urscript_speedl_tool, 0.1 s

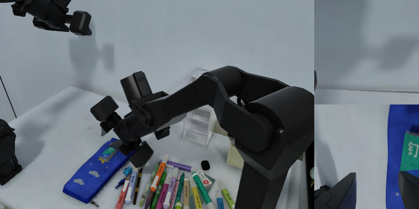R -128 444 497, -64 66 39, 59 75 -30, 30. L -249 246 777, 36 63 69, 89 -2 -45, 86. Camera 536, 0 56 83, 100 0 0

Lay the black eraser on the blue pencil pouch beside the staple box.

speedl(in_tool([-0.001, 0.002, 0.007, -0.02, -0.04, 0.08]), a=5) # right
rq_move(136) # right
speedl(in_tool([0.004, 0.000, -0.002, 0.00, 0.00, 0.00]), a=5) # left
rq_move(0) # left
